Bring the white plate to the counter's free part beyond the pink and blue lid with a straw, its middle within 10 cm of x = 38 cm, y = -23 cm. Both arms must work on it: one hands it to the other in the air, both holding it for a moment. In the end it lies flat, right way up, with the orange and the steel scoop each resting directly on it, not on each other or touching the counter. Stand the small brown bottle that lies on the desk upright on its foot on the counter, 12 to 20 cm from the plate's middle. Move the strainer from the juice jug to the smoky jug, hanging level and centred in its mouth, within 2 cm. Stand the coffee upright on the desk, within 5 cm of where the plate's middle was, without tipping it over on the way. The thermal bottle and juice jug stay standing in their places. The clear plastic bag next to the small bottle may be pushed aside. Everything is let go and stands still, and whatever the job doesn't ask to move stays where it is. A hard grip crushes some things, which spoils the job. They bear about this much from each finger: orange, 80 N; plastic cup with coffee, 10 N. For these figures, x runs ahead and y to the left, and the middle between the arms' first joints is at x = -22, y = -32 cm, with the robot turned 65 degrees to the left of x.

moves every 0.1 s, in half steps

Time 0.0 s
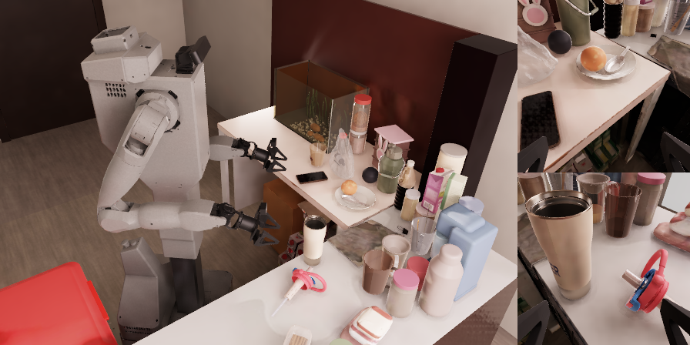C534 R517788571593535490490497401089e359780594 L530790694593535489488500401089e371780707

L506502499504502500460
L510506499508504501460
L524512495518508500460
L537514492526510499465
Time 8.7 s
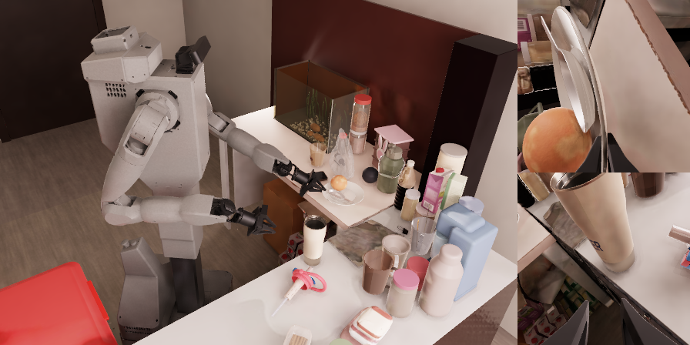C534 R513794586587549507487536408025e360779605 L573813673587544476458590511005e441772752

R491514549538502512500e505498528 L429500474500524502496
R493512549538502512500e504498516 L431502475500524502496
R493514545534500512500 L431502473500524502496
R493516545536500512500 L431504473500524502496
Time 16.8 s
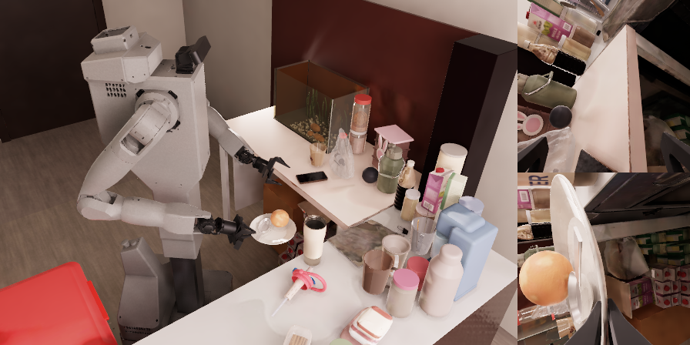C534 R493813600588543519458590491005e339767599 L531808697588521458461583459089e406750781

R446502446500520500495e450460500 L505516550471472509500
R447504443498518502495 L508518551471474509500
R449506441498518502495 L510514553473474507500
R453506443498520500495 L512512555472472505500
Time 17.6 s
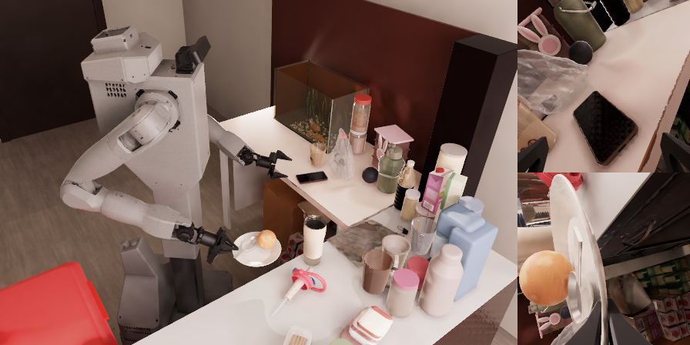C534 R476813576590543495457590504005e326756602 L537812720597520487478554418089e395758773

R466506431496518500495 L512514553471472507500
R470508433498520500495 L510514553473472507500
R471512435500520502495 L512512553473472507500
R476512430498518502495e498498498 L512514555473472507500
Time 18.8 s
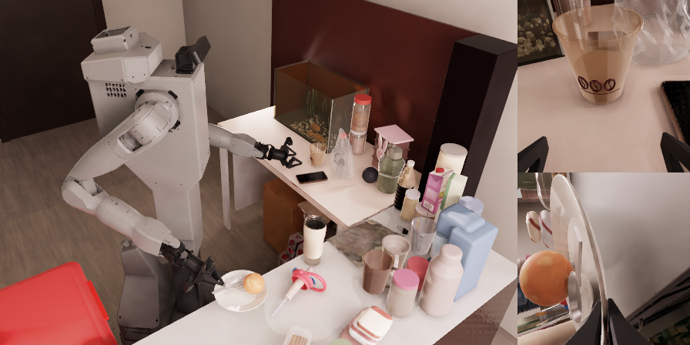C534 R464818533581543461461590519005e329758603 L552821754589537525526502404089e398773753

R489526437498514502495 L551504527492494501500
R494520460498508502495 L538500514
R497518470 L525502509e523510487
R497522474500502500495 L519504506e517508488
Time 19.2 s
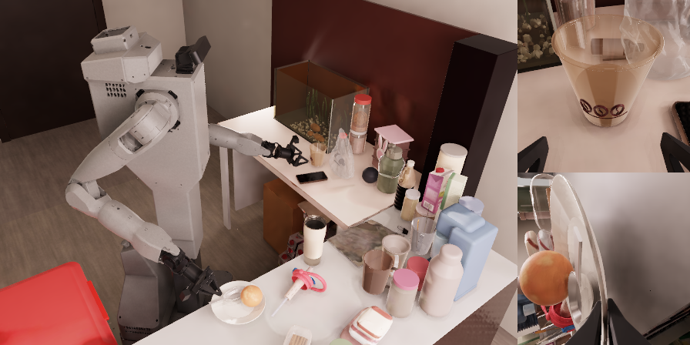C534 R463822526578544456462590522005e331761602 L559820758589538526528500404089e405775752

R497524470 L515504506
R498512480 L510502501
R500506486
R500508486 L498504498
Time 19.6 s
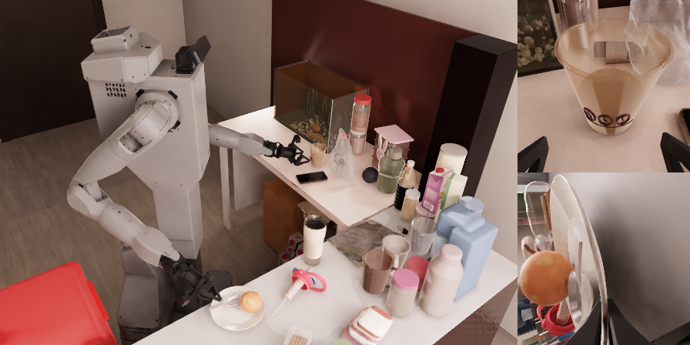C534 R463825523578544456462590523005e333762601 L561820759589538526528499404089e407776751

R498514482 L498504496
R498512482 L498504498
R501506488 L498504498
R501506488 L498504498
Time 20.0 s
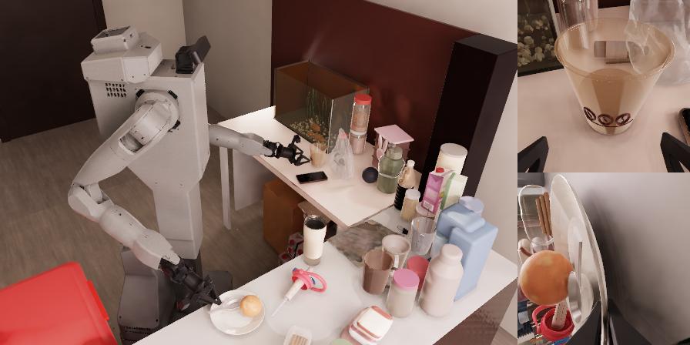C534 R462828522578544456462590523005e334763600 L561820759589538526528499404089e407776751

R501508488
R499508488
R499504488
R499500492
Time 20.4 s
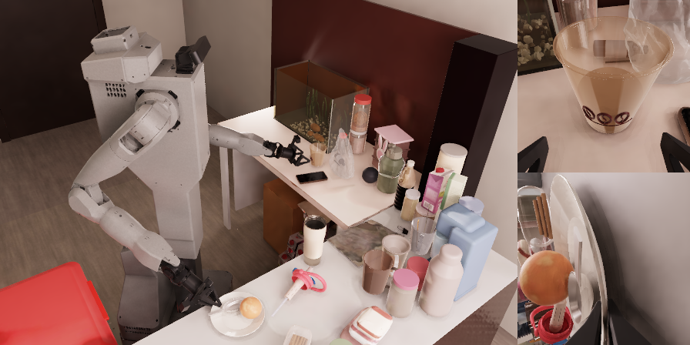C534 R462829521578545456462590523005e334764599 L561821758589538526528499404089e407776751

R499498492
R499498492
R499498492
R499498494
R499498494
hold
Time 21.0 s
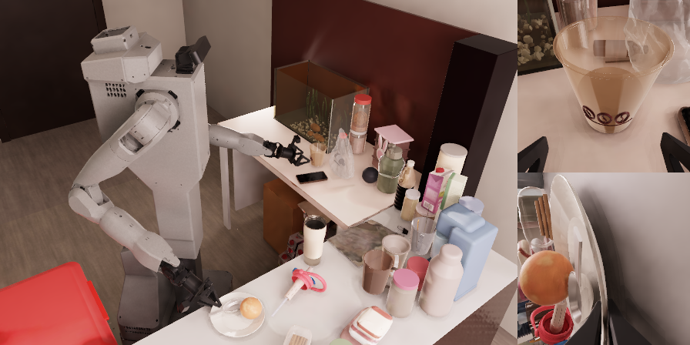C534 R463829520578544455462590522005e335764599 L561821758589538526528499404089e407776751

hold
hold
hold
hold
R500500500500500502514 L512500499
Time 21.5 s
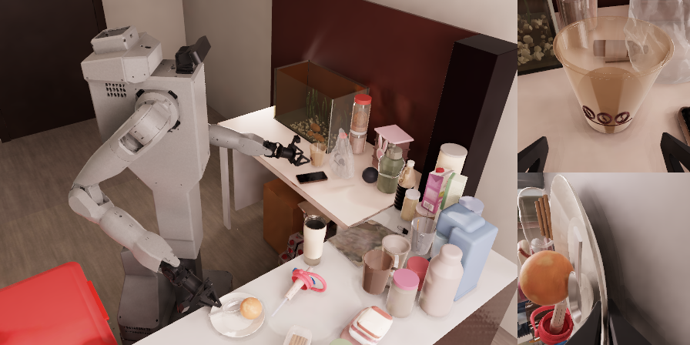C534 R463829520578544455462590522006e335764599 L561821758589538526528499404089e407776751

R500500500500500502511 L524498497
R498502500500500502508 L544496501
R494510503 L561494507
R485508508 L566494513
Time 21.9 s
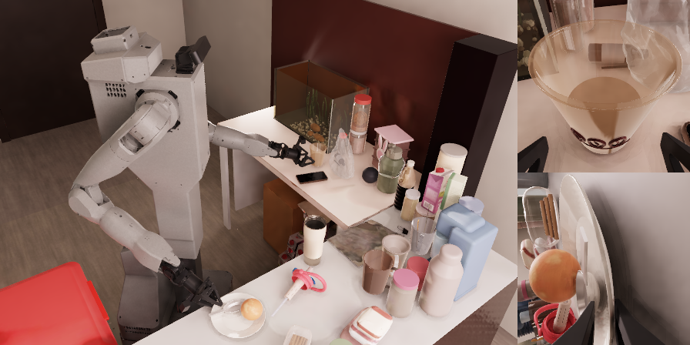C534 R463828520578543455463590521016e334764599 L569822759589538526528499404089e414777749

R477504513 L562496515
R466494520 L546496513
R455492527 L535498510
R459476533495494507500 L519500506502502500495
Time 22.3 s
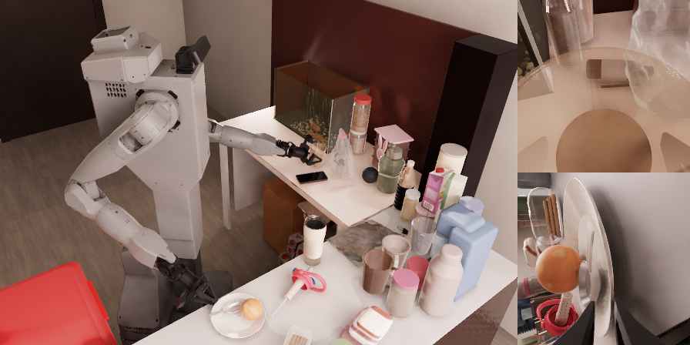C534 R458824522578543455462590519016e330760601 L577822761589538526528499404088e422777748

R469462532489488511500 L506502501502502500495
R481450530485484514500 L502498502500500500495
R487448526482482516500 L500498502500500500495
R489448525482480518500e470466501 L500498502500500500495
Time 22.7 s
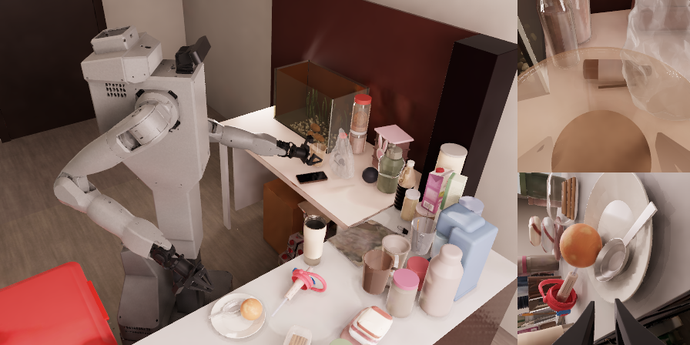C534 R456813528580544459453588503016e323752600 L578822761589538525527499404080e423777748

R489448525482480518500e475470511
R489450523484484516500
R489456523485486514500
R487478511491492511500e500494538
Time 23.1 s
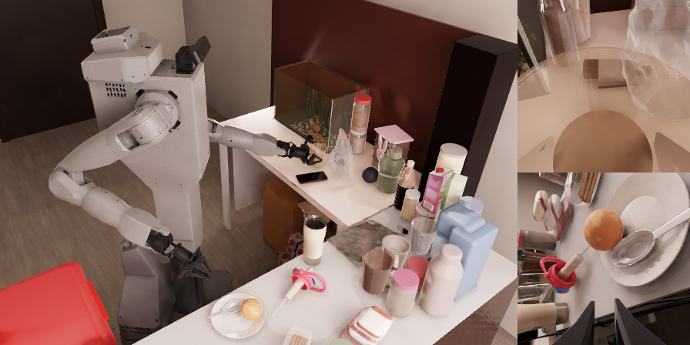C534 R455802532581546464446583485016e319748602 L578822761589538525527499404079e423777748

R489492507497498506500 L498490500
R493496509499496506500 L498480500
R494498505499498506500 L496474500
R494502503 L496470502
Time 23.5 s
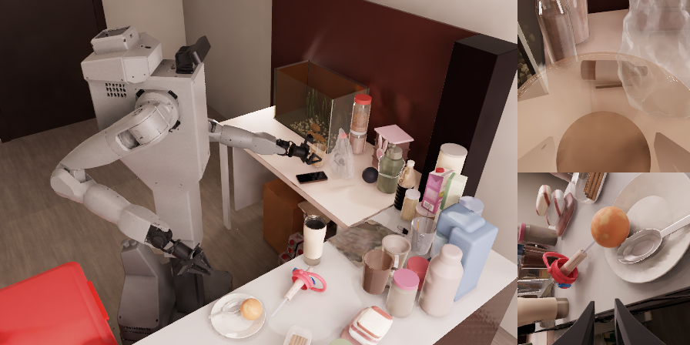C534 R456799534581547465445582482016e320748605 L577820759589539524527499404079e422777749

R492508501 L496470504
R492510501e508506521 L499472506
R492510501e509506523 L501474506
R494508501 L503478506
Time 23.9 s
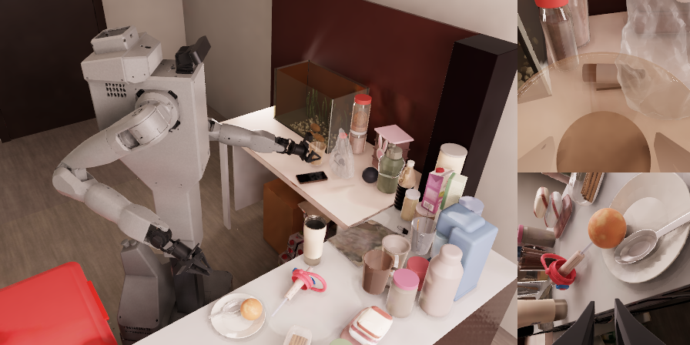C534 R455800533580547464444581483016e320748608 L576817759589540524527499404079e420776750

R496506500 L503478506
L501478506
L501476506
L501480506
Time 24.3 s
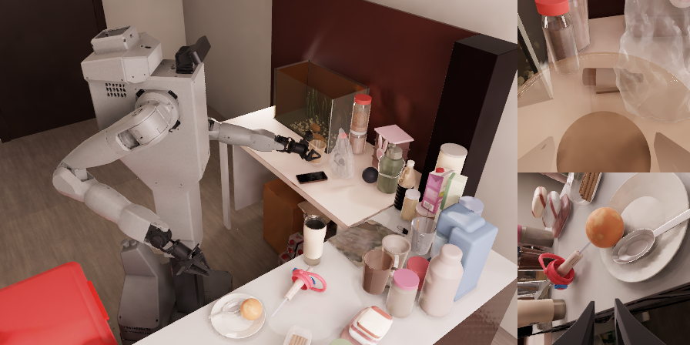C534 R454801533580548464444581483016e320748608 L575815759589540524527499404079e420776750

L503486508
Re505504510 L503490508e501504494
Re505504510 L503490506e501504494
L503492506
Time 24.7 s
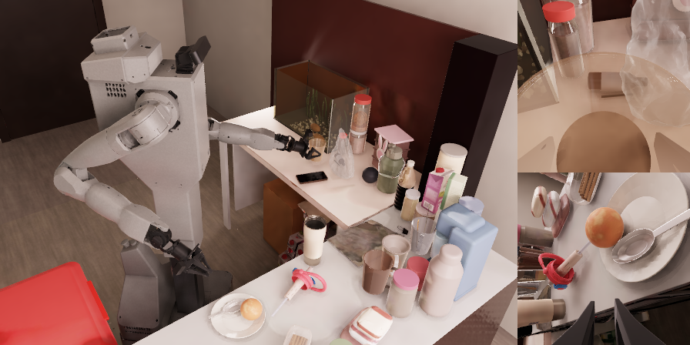C534 R454801533580548464444581483016e321748609 L576813761588539525527500404079e420776751

L502494498
L502494500
L502496500
hold
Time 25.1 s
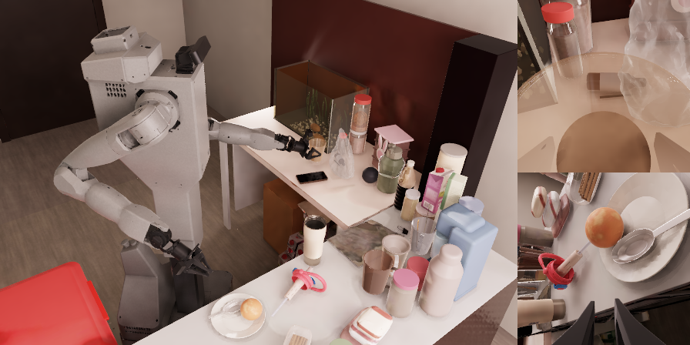C534 R454801533580548464444581483016e321749609 L576813760589539525527500404079e420776750

hold
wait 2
R510494503498498500530 L501498494
R519486508494496501530 L500496486500502500500
R538472516488490499516 L499492458500506500500
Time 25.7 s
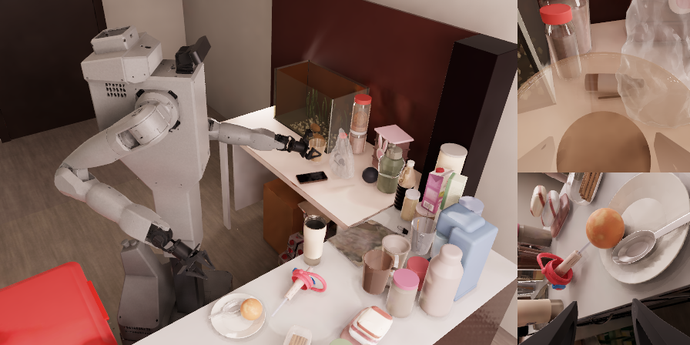C534 R456800534580548464443580480044e322750609 L576812759589538524527500404079e420776750

R555458524484486500500 L499492438500510500500
R559454524484486500500 L496496430500512502500
R561452523484486498500 L496500430500512502500
R561454523484486500500e524530477 L500496430500512502500
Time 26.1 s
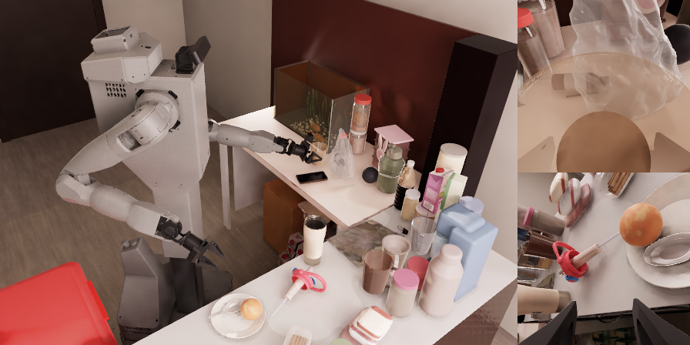C534 R467792539583545466445576465045e324753604 L576811746591539517519500402079e419777749

R559456522484486500500e526532479 L502494431500510500500
R561454523484486498500 L510492428500510500500
R561456525482486500500 L516492428500510500500
R561458525484486502500 L518494430500510500500
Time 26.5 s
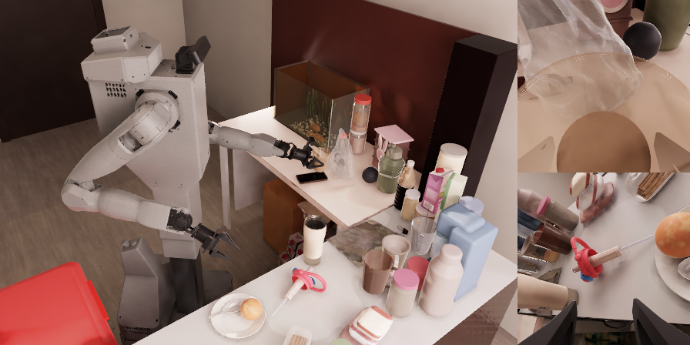C534 R478784543585543468447570452045e330760598 L578810731592539511512500401079e421778746

R565458525484486500500 L523494431500510500500
R567460525482486500500e549544468 L525494433500510500500e527512467
R565462523484486502500e553544474 L525494435498508500500e526512465
R567464523486488502500 L529498432498508500500
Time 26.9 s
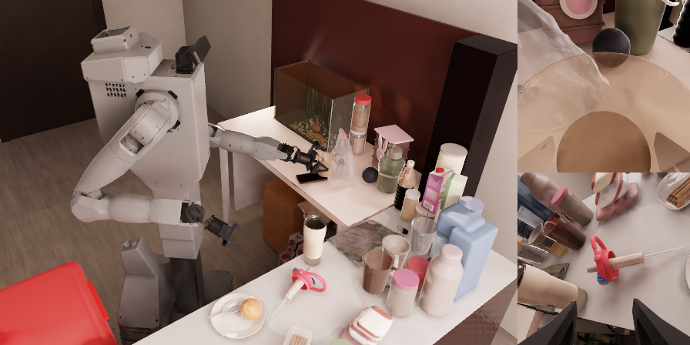C534 R490778548586542471450563440045e339768592 L582809719592538505506500400079e426780740

R569466525484486502500 L533502430500510502500
R569468523484486504500 L535500438500508502500
R569470521484488504500 L542496441498508500500
R573472522484488504500 L544498439500508500500
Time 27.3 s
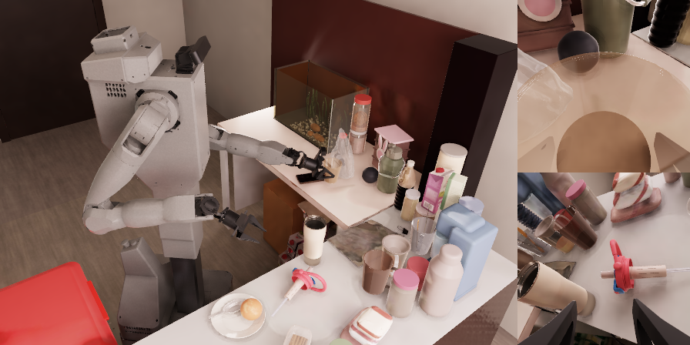C534 R503773552587542474453554430045e351775584 L589810706592539500500500400079e434781735

R571474522486488504500 L542500441500506500500
R570476518486488504500e581534471 L544500439500506500500
R572480518487488506500e586532476 L546502439498508500500
R571482520487490506500 L546500441498508500500
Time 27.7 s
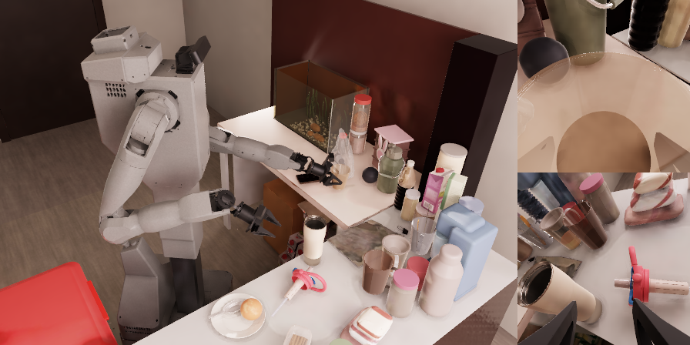C534 R517770557587544477457544422045e367782578 L597812695592539495495500400079e443781728

R573482520487490506500 L546496441500506498500e545498453
R572484518487490508500 L548496440500506498500e547496451
R572486516487490508500 L545500437498506500500
R572486516487490508500 L540506441498506500500
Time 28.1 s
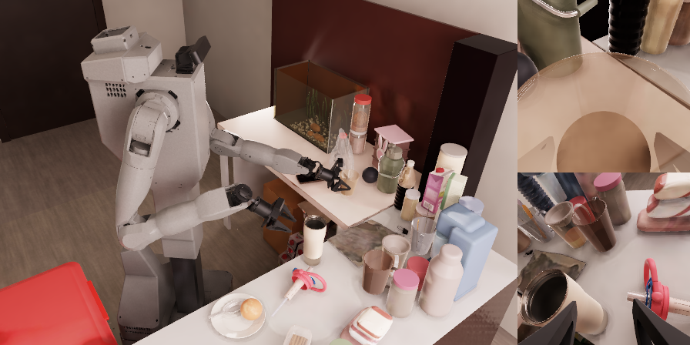C534 R530769561585548479460534415045e384786574 L606812684592539492491500400079e452780720

R574490516487490508500 L538514447498506500500
R572490516489492507500 L533520452500506500500
R572490516489492507500 L523524467
R574490516487492508500 L514530478
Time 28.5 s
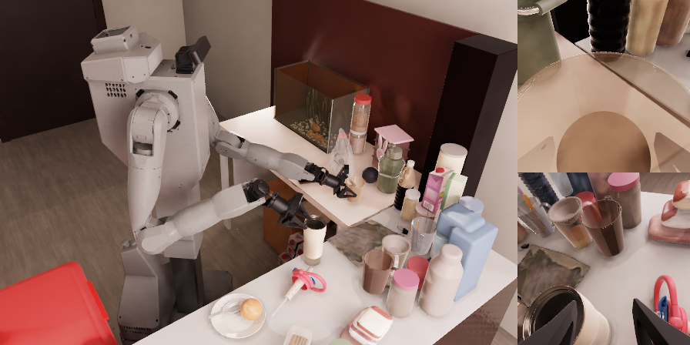C534 R544768564583552480463525410045e401787571 L611817677592538489488500401079e459779714

R570492516487492508500 L508534485
R570490514489492507500 L505526491
R572492514489492509500 L501516492
R572494514489492509500 L499514492
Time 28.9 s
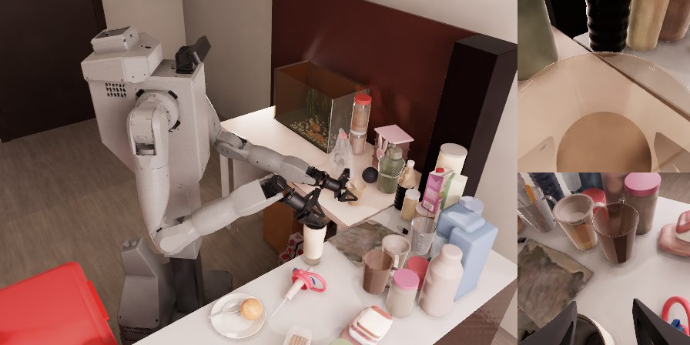C534 R558768568580556481467515407045e417785569 L613821676592538490489500401079e460778712

R574494514489492507500e580480473 L497512492500502502511
R574498512489492507500e577476471 L497510490500502502511
R571498506489492507500 L497508494500502502507
R571498504491494507500 L496514496
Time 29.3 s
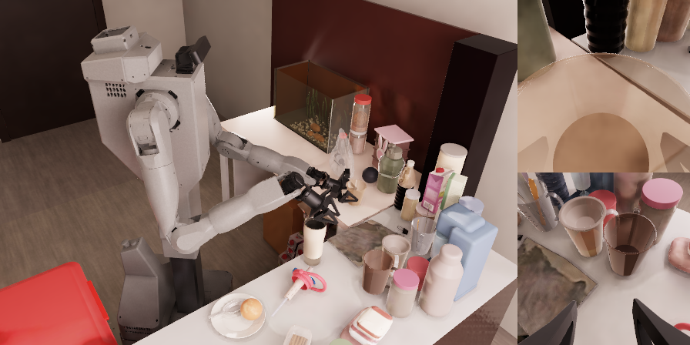C534 R572769570578560480471506405045e433781566 L613821676592537489488500401089e461778712

R573502508491494509500 L496520498
R572506514493492509500 L496522498
R572506510493494509500e570464478 L486522500
R571508508493494509500e570460476 L480518500
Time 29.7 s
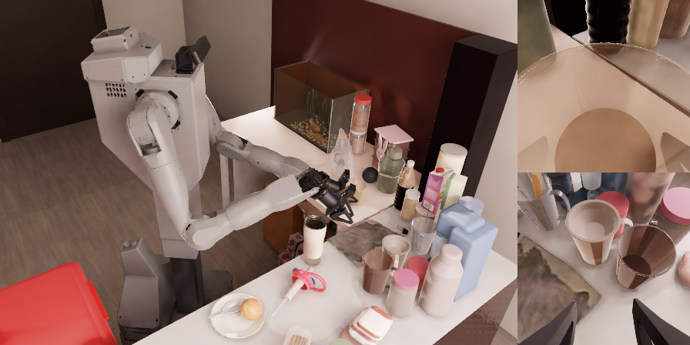C534 R586772574574565481476499403045e447776564 L613822676592537489488500401089e460778712

R570506500493494507500 L476520503
R572506492493496507500 L451520507
R572512496495496507500 L429514510
R569514504497496506500 L419516513
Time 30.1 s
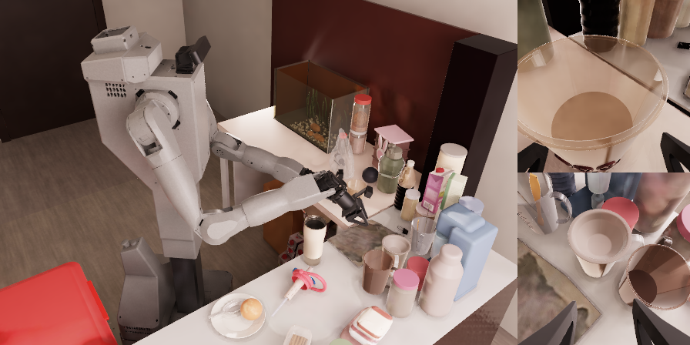C534 R600776573570568480479493402045e459768562 L604821675593535487487499401089e452781715

R569514502495496509500e567448485 L421510517501498506495e424522526
R571514504495496509500e569440484 L424498519501498506495e426518524
R572512500497496506500 L427488514500500504495
R573506484494500505500 L441496533502498504495
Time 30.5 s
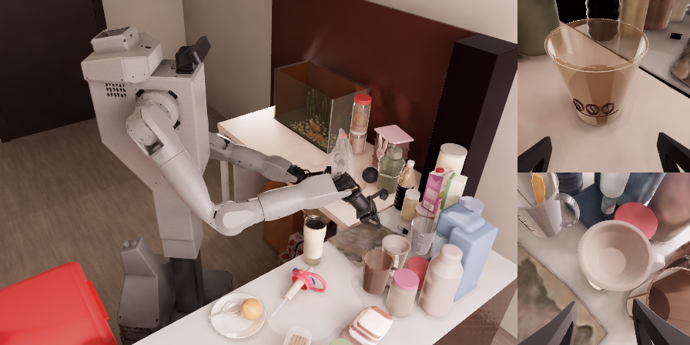C534 R613781575567572480483489402045e472757562 L591818678592536488488499401082e439784720

R572510492495498507500 L454500559502494504495
R569516508497496508500e568432515 L464504574503494506495
R570516514499496506500e569428523 L464508576501494506495
R566516499498498502500 L466508570501494506495
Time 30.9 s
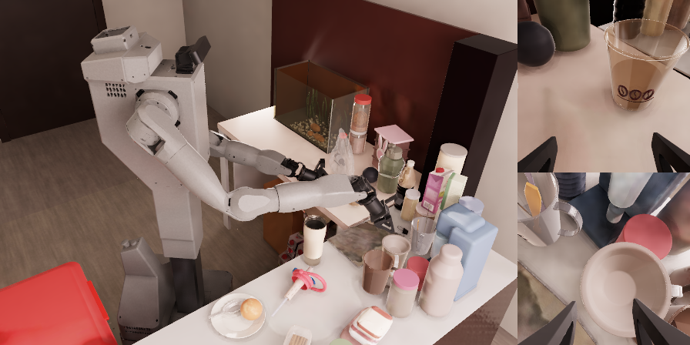C534 R626787576563575481487486402045e484746566 L585816692593537493493499400074e432784728

R559518489498500500500 L465508566501494506495
R540518496 L465508566501494506495
R526516501 L467506568503494506495
R513510507 L469508570503494506495
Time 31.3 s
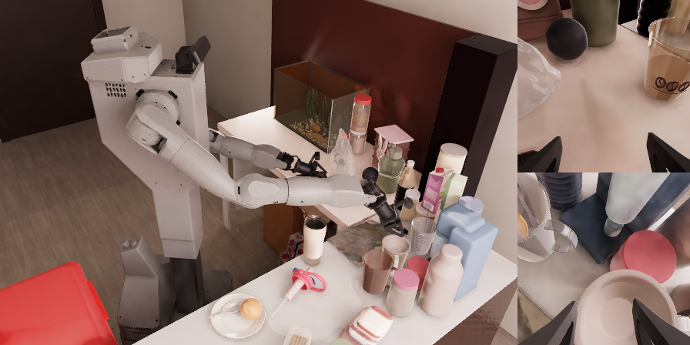C534 R633790574563575480487485402045e491738572 L581814705592538497497499400066e425783734

R505504506 L471508570501494506495e466496522
R500500502 L472510572501494506495e468496520
L473512567501496506495
Re503492490 L475514565501496506495
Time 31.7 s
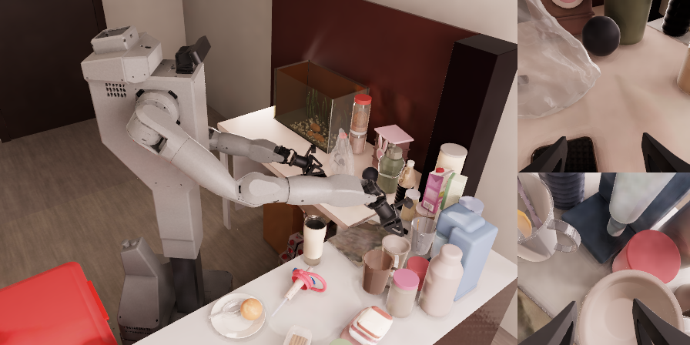C534 R633790576563575481487485402045e492738573 L577813720592539501502499400058e420782739

Re503490490 L477512569501494506495
R501496492 L480510573500494504500
R503494492 L481512568501496506500
L484514570501496506500
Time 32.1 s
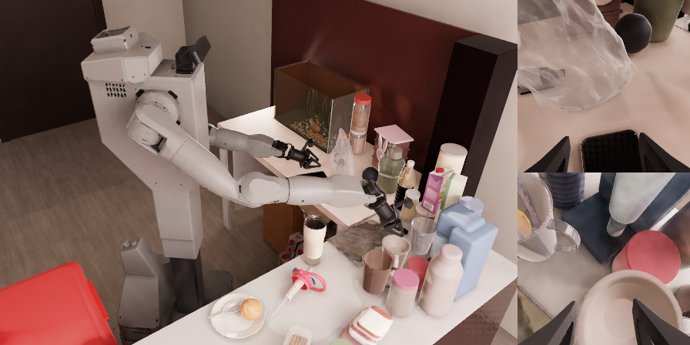C534 R633790575563575480487485402045e492737572 L575813734592540505506499400054e417780744

R498502504 L488512572500494504500
L490514574500494504500
L488518570499496506500
L490516570501494506500
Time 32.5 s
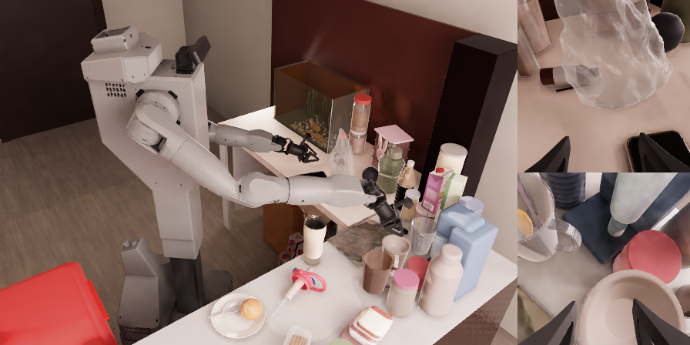C534 R633790575563575481487485402045e492737571 L574813748591541509510499401054e416778748

Re505490491 L489514566500494504500e495496509
Re505488491 L491512543e496498504
R503494494 L491516531498498504500
R504496496 L493516527
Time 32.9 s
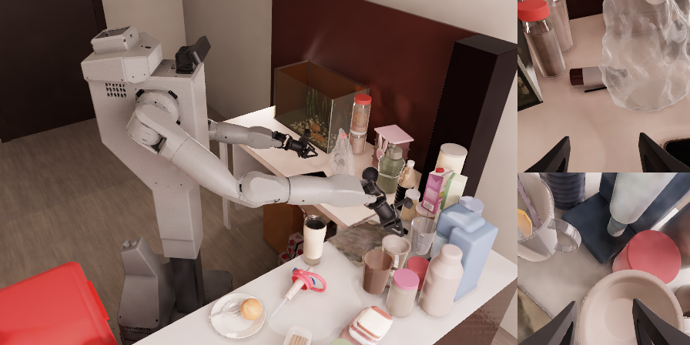C534 R633790575563575480487485402045e492736570 L573813758590541511513499401054e416777750

L491514529500498504500
R498506504 L493510529
R498504504 L494508523
L494510515
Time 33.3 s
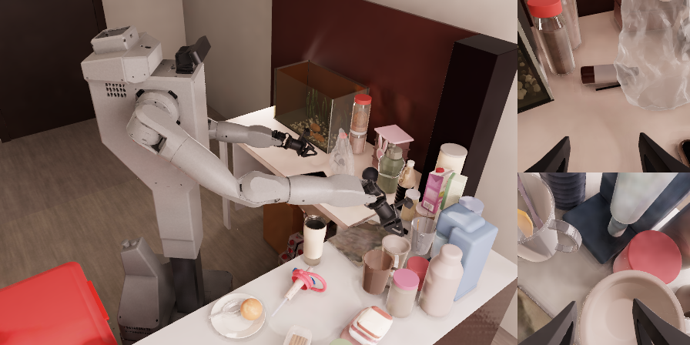C534 R633790575563575481487485402045e492736570 L573814762590542513514500401054e416776751

L493508513498498504500
L494510515
Re503490492 L494512515
Re503490492 L494512517
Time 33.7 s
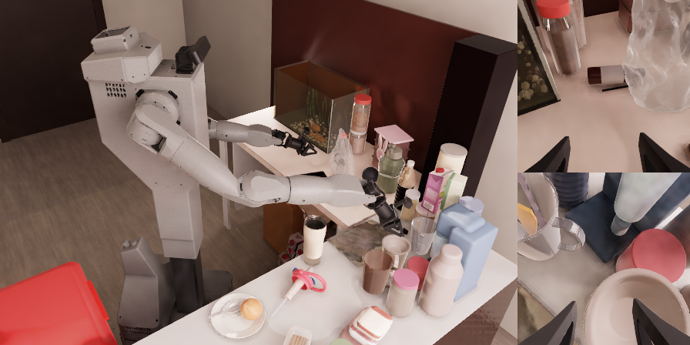C534 R633791576563575481488486402045e493735570 L573814765590542513515499401054e416776751

R501494492 L493510511
R501494494 L494510505
L494512501
R498504504 L494512499
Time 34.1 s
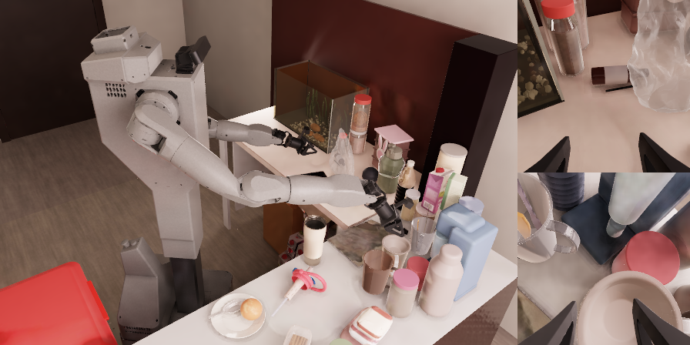C534 R634790575563575480487485402045e493735569 L573814766590542514515500401054e416776752

R498502502 L494512499
L494512499
L496508500
L496506500
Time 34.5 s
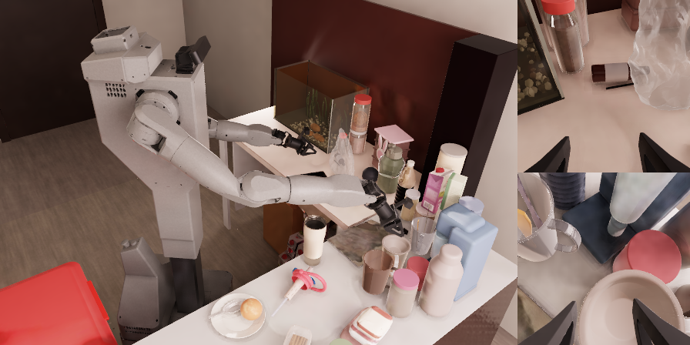C534 R633790575563575481487485402045e493735569 L572815766590542513515499401054e416775752

hold
hold
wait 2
R499506506 L512502503
R495512511 L522506502
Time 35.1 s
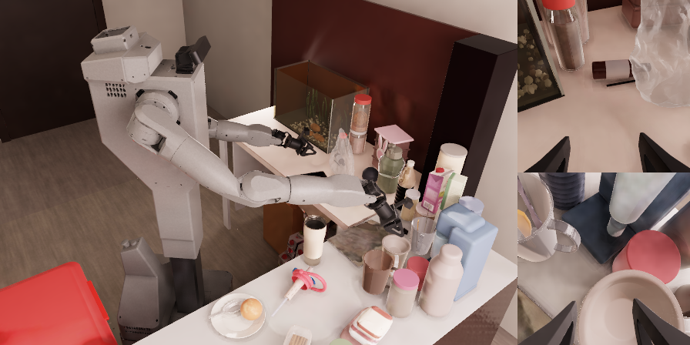C534 R633790575563575480487485402045e493735569 L572816766589544513515499401054e417775752

R490520517500498502500 L545510505
R486526520 L563508505
R488530517 L573506508
R489532511 L576504510
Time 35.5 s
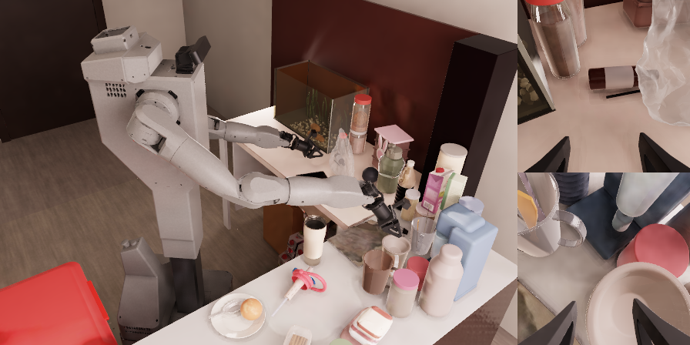C534 R632793577563575481488485402045e492736569 L583820767589545513515499401054e428776750

R495526511 L572502494
R497526508 L566500481
R499524506 L554496458
R499522508 L544496439
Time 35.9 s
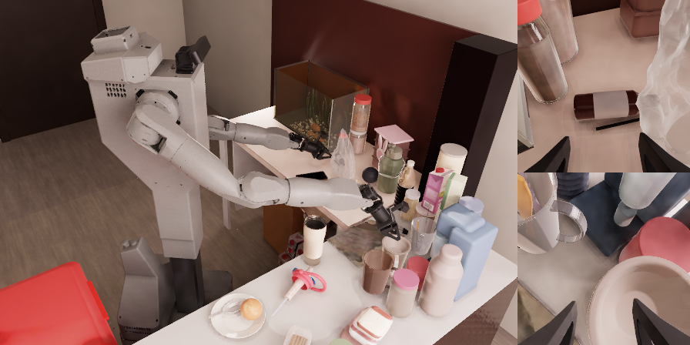C534 R632797577563575480487485402045e492737571 L594820764589544513515500401054e440775746

R497514508 L537498434
R499506508e501496494 L537498434
R499504506e501496492 L535498438
L537494438
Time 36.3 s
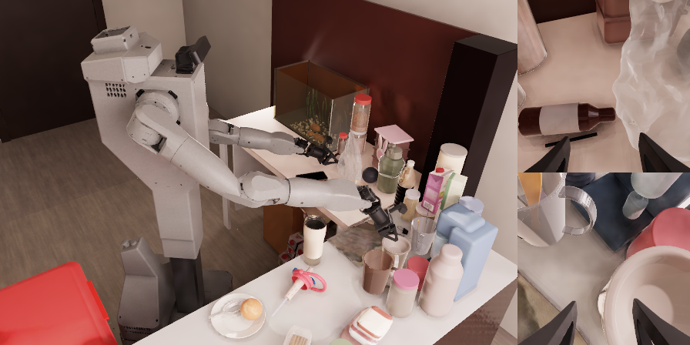C534 R631800580562576481489485402045e492737571 L601821752589543513515500401054e445777739

R503494494500500498495 L537494438
R502496496500500498495 L537496436e535506450
R500502500500498500492 L529494449502502502495e528502465
R498504502500498500492 L521492457504504504495
